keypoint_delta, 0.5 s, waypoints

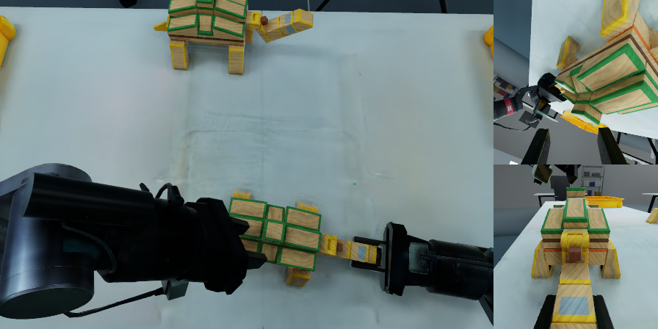R 207 575 7, -97 17 18, 19 0 98, 31. L 4 446 18, 73 69 -1, -39 42 82, 47. Camera 623, 1 96 29, 100 -1 0

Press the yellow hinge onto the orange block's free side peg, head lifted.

R500500500506500530494500469 L450515457501505481534450566
